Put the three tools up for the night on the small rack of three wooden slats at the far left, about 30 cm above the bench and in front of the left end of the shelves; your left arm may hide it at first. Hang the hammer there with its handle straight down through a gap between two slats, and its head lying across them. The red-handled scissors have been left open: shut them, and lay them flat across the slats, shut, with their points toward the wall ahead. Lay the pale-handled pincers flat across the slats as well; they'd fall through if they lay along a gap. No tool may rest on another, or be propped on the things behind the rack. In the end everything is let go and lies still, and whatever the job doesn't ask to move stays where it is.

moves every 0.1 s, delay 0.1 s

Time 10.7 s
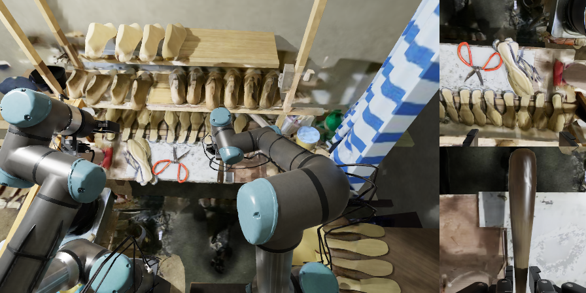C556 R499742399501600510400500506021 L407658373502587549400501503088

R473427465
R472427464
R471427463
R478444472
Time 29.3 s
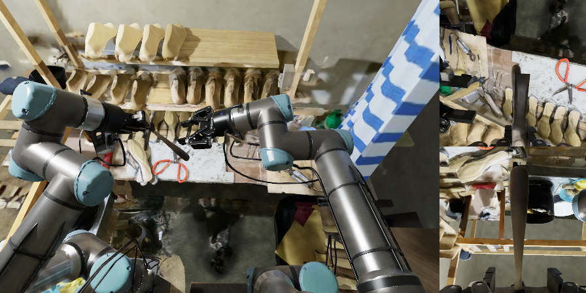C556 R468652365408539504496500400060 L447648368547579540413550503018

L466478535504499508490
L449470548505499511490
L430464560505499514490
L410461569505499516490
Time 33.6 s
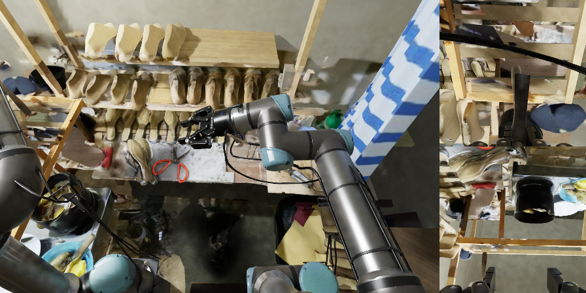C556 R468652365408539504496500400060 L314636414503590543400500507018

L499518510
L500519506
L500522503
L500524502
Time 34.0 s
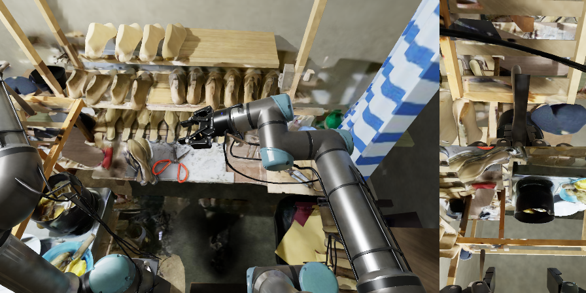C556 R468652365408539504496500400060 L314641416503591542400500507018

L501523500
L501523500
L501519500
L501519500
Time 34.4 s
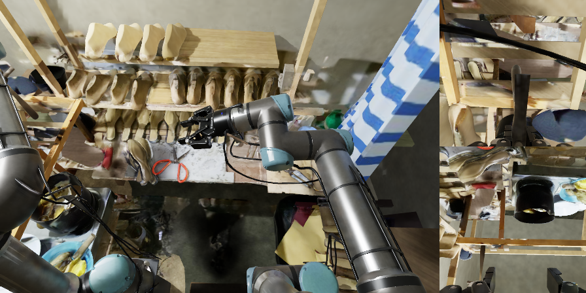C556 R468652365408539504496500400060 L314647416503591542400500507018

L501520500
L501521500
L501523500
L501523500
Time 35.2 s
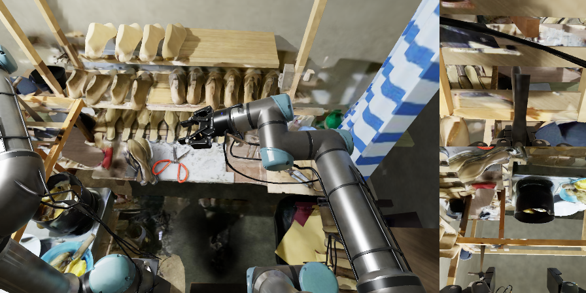C556 R468652365408539504496500400060 L314657416503591542400500507018

L501521500
L501522500
L501523500
L501523499
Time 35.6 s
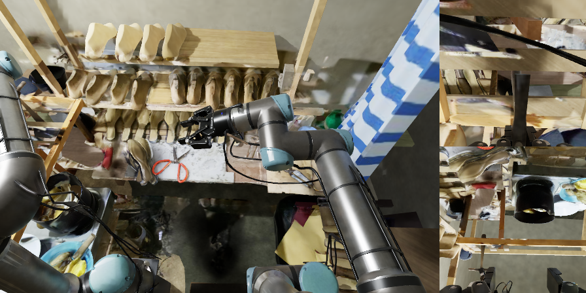C556 R468652365408539504496500400060 L314663416503591542400500507018

L501524499
L501524499
L501524499
L501524499
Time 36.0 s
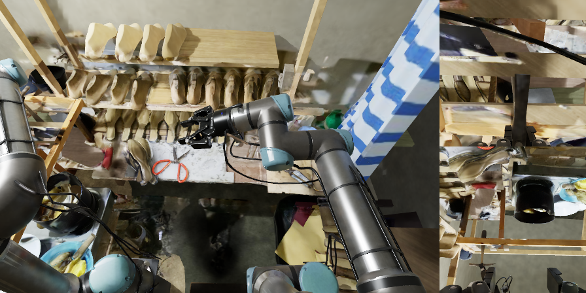C556 R468652365408539504496500400060 L314669416503591542400500507018

L500523498
L500518498
L500517498
L500516498
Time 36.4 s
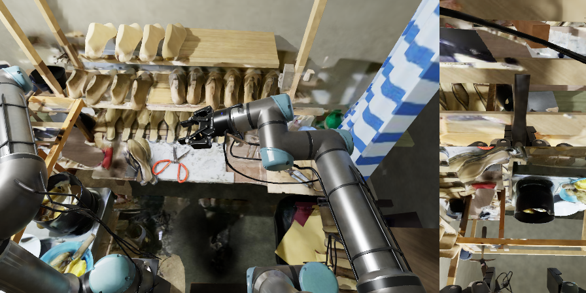C556 R468652365408539504496500400060 L314674416503591542400500507018

L500516498
L501516498
L501515498
L501514498
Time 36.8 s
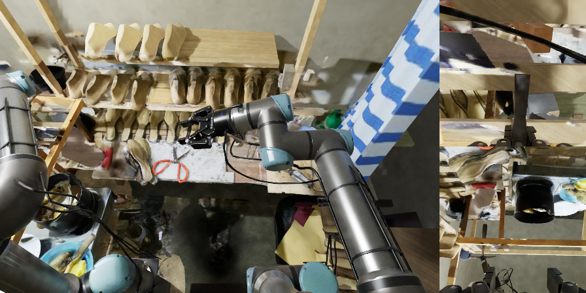C556 R468652365408539504496500400060 L314678416503591542400500507018

L500512498
L500509498
L500508499
L500508499
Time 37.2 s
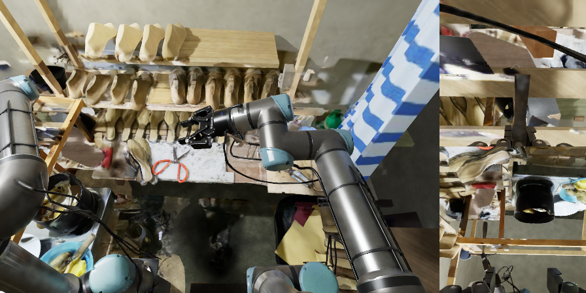C556 R468652365408539504496500400060 L314681415503591542400500507018

L500508499
L500508499
L500507499
L501507499
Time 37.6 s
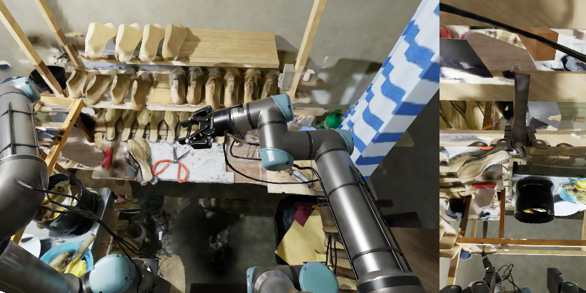C556 R468652365408539504496500400060 L314683415503590542400500507018

L501506499
L501506500
L500505500
L500505500
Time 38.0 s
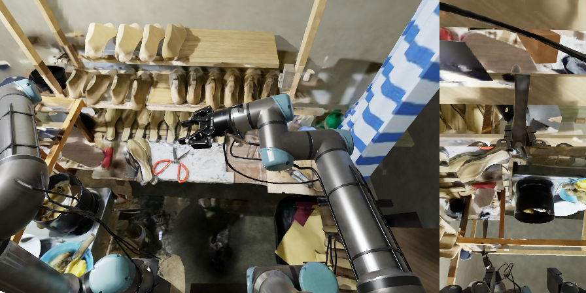C556 R468652365408539504496500400060 L314684415503590542400500507018

L500504500
L500505500
L500505500
L500505500
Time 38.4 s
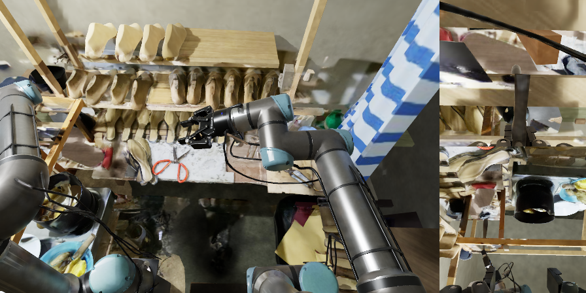C556 R468652365408539504496500400060 L314685415503590543400500507018

L501505500
L501505499
L501505499
L501505500
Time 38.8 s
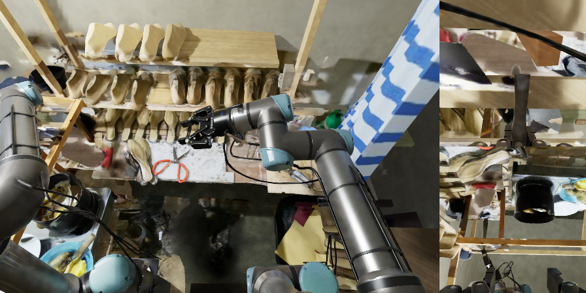C556 R468652365408539504496500400060 L314686415503590542400500507018

L500504500
L500503500
L500503500
L500502500
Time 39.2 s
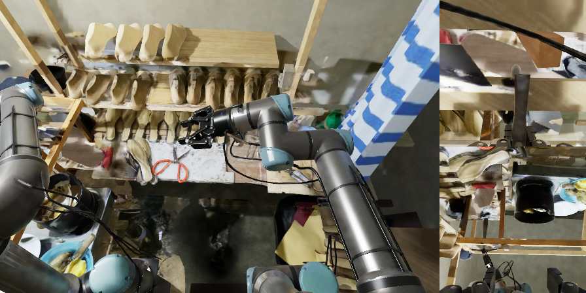C556 R468652365408539504496500400060 L314687415503590543400500507018

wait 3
L500501500500499500518
L500501500500499500518
L500501500500499500518
L500501500500500500518
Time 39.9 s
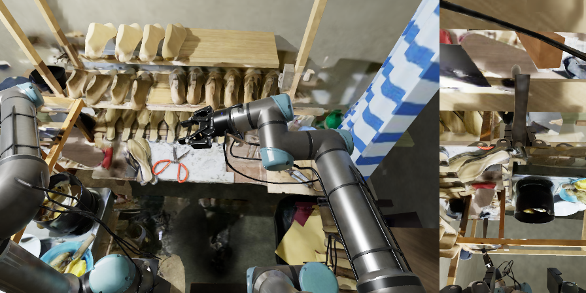C556 R468652365408539504496500400060 L314687415503590543400500506024

L501500500499500500511
hold
hold
hold
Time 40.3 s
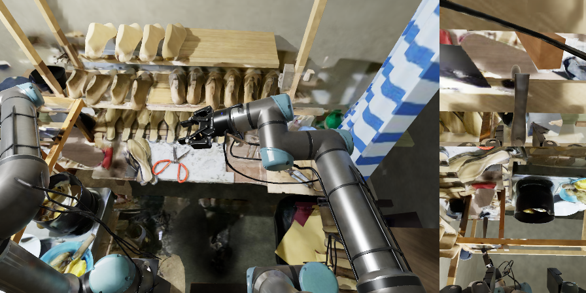C556 R468652365408539504496500400060 L314687415503591542400500506036

hold
hold
hold
hold
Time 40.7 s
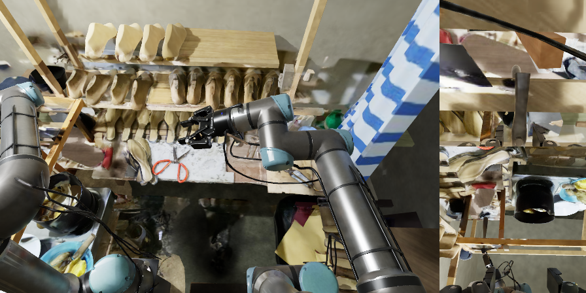C556 R468652365408539504496500400060 L314687415503591542400500506036

L500488500
L500476500
L506464494501500500505
L512454489502500500505
L523447480503499500515
L533443473503499500515
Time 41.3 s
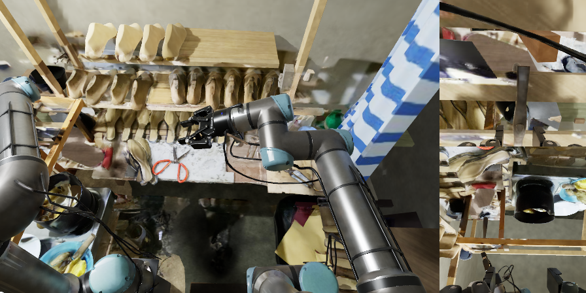C556 R468652365408539504496500400060 L316678413503591542400500506040

L540441467504499500519
L544441463504499500519
L546440461504499500519
L547440460504499500518
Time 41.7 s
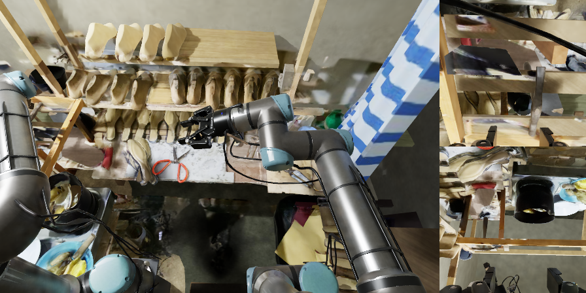C556 R468652365408539504496500400060 L325664406502589545400500505058

L548440460504499500520
L548440460504499500519
L548441460504499500520
L547441460504500500519
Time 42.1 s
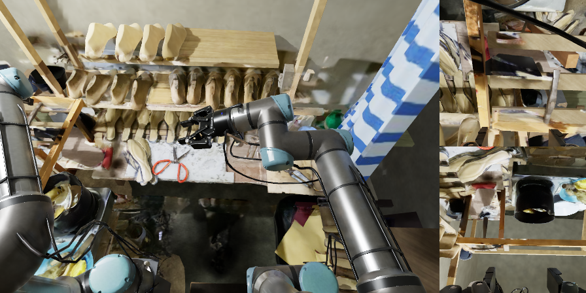C556 R468652365408539504496500400060 L336649396502588548400500505078

L536455469503500500510
L524469478502500500509
L514482487
L507491493
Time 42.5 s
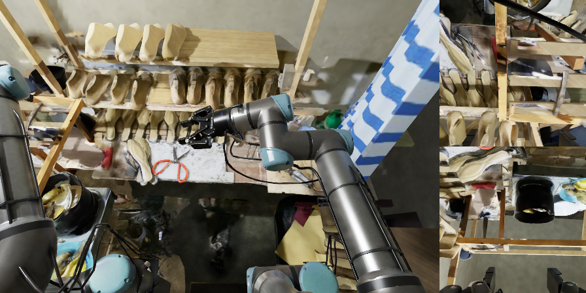C556 R468652365408539504496500400060 L344639389502587550400500504088

L503495497
L502497498
L501498499
hold
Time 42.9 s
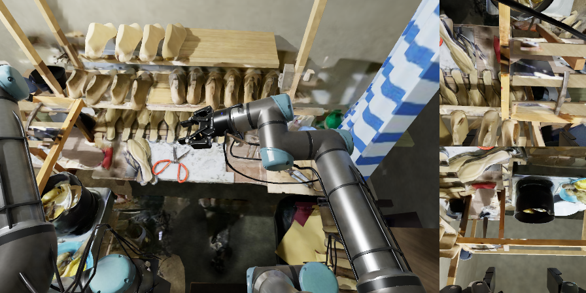C556 R468652365408539504496500400060 L345638389502587550400500504088

hold
R507496504502502499500
R526486517508507495500
R557469533517516489500
R594448548526527482500
R584453541523524483500
R612436543528533477500
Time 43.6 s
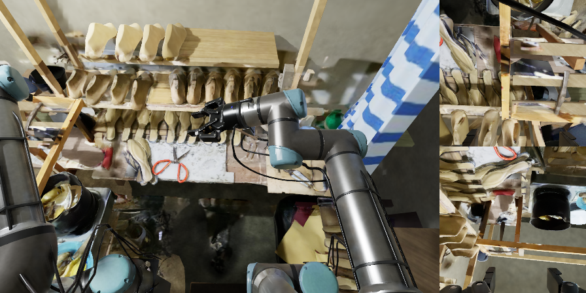C556 R479646372412544519485512402060 L345638389502586550400500504088

R586450530521526482500
R615432526526535476500
R590446517520527482500
R617426508525537475500
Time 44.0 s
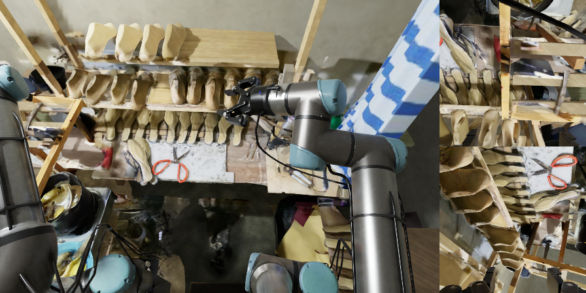C556 R507631381432552552464538415060 L345638389502586550400500504088

R591441502519529481500
R612423489523538475500
R584440487518530481500
R597425472520537476500
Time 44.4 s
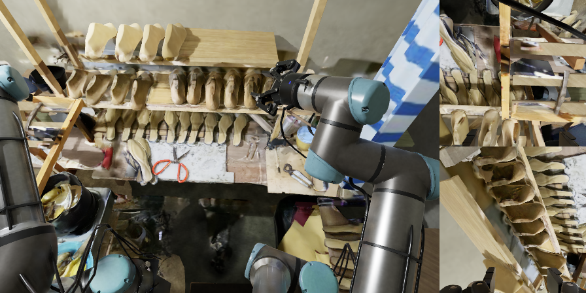C556 R531615381460550576452560436060 L345638389502586550400500504088

R597419458521541474500
R577434462516533479500
R568436457515532480500
R549450462512525485500
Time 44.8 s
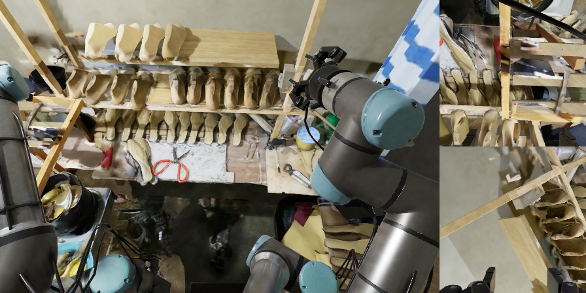C556 R552598373494542590450577461060 L345638389502586550400500504088

R533464472508518490500
R520477481506511493500
R510487489503506496500
R505493494502503498500
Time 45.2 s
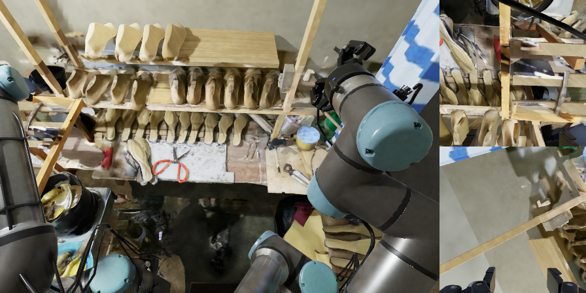C556 R560590367510536593451583473060 L345638389502586550400500504088

R502496497
R501497498
R500498499
hold
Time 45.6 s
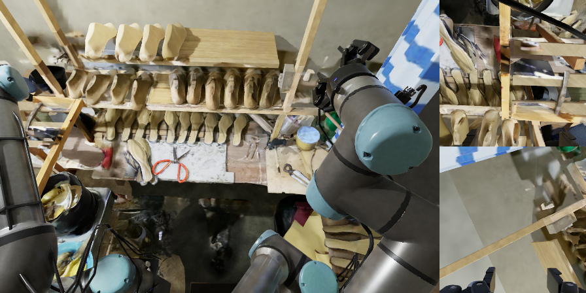C556 R561590366512535593452584474060 L345638389502586550400500504088

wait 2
L504506504499500499500
L516521516497502499500
L536546533495504498500
L561575551492506498500
L590604562489508498500
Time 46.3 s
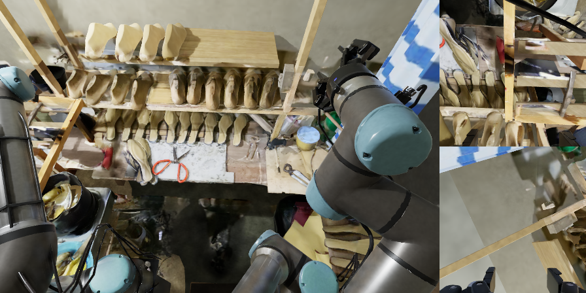C556 R561589366512535593452584474060 L350645394504588548400501506088

L578589551490507498500
L600607549488509499500
L576580533491506500500
L600601529489508501500
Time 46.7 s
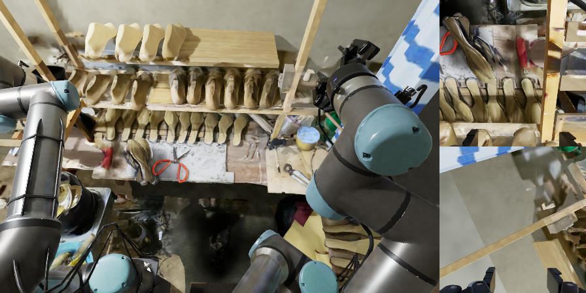C556 R561589366512535593452584475060 L372669407508592539401504513088

L577577519492506501500
L602600512490508502500
L579577506493507502500
L601598496491508504500
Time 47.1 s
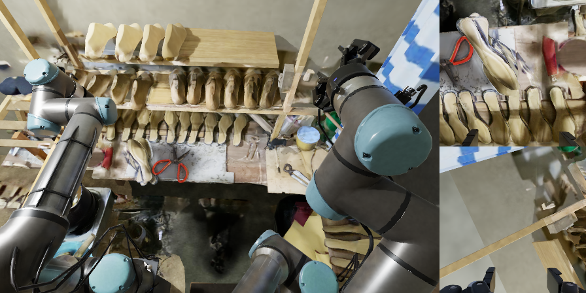C556 R561589366512535593452584475060 L393690411509595531402504518088

L578575494493507504500
L594592481492508505500
L571570483494506504500
L582583470494508506500
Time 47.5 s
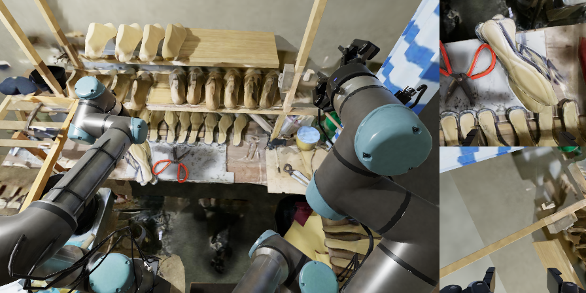C556 R561589366512535593452584475060 L414711409508597524403502524088

L584588459494509507500
L567571464495507506500
L563570459496507507500
L552560460497506506500
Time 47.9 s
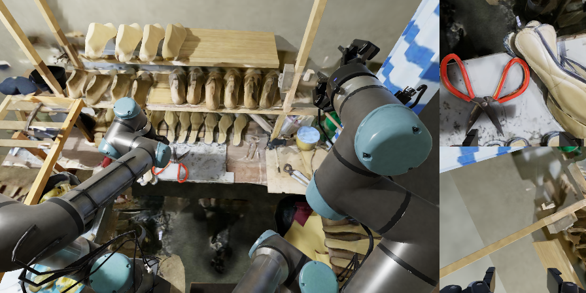C556 R561589366512535593452584475060 L432729401504598519405498530088

L541548466498505505500
L528533475499504504500
L517520484499503502500
L509511492
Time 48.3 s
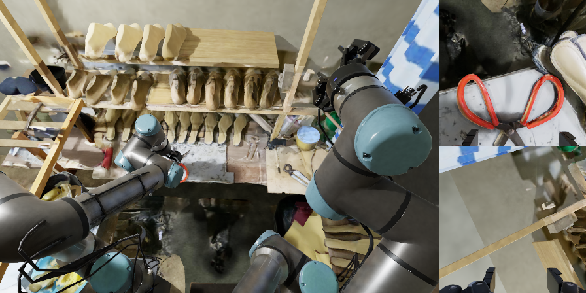C556 R561589366512535593452584475060 L441740393501598518406495534088

L504505496
L502502498
hold
hold
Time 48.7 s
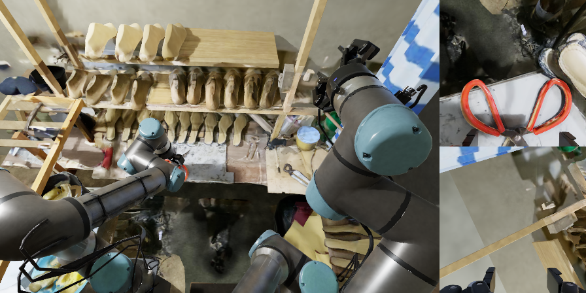C556 R561589366512535593452584475060 L442742392501599517406495535088

hold
L501501500
L500502500
L500503500499500500500
L500504501
L500504501
L499504501498500500500
L499504501
L499504501498500500500
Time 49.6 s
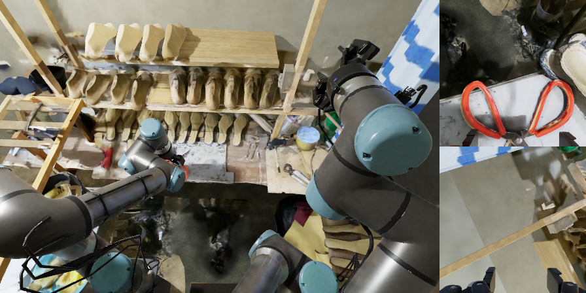C556 R561589366512535593452584475060 L442743392501599516407495535088

L499504501
L500504501498499500500
L500504501
L500504501498499500500
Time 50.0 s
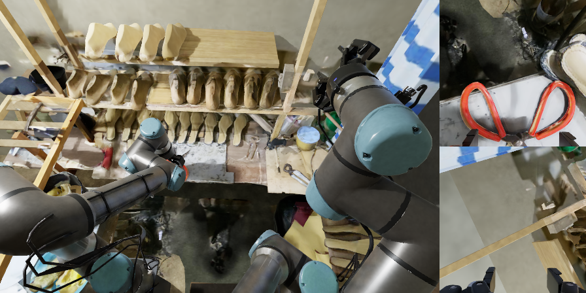C556 R561589366512535593452584475060 L442744392501599514406496535088

L499504501
L499504501498500500500
L499504501
L499504501498500500500
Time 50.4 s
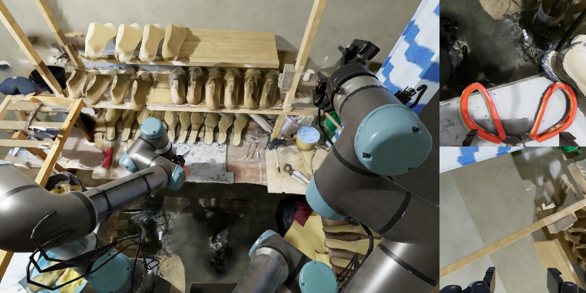C556 R561589366512535593452584475060 L442745392501599513406496535088

L500504501
L500504501498500500500
L500504501
L499504501498500500500
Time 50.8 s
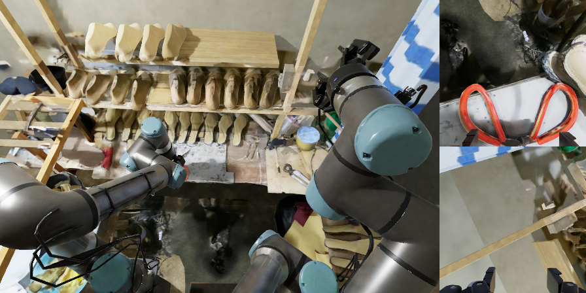C556 R561589366512535593452584475060 L442746392501599511406497535088

L499504501
L499504502498500500500
L499504502498500500500
L500503502498500500500
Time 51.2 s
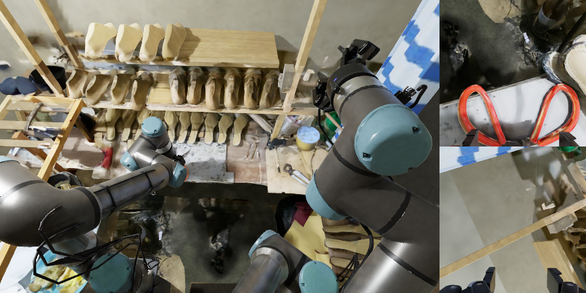C556 R561589366512535593452584475060 L442747392501600510406497535088

L500503501498500501500
L500504501498500501500
L499504501
L499504501498500500500
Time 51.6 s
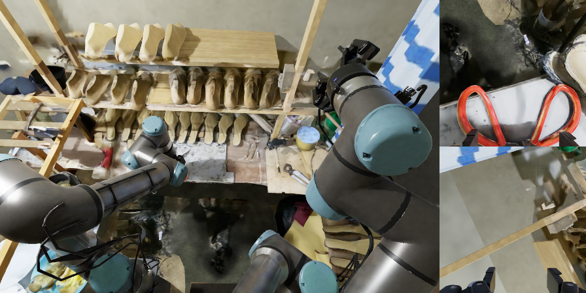C556 R561589366512535593452584475060 L442748392500600508406498535088

L499504501
L499503501
L500503501498499500500
L500504501
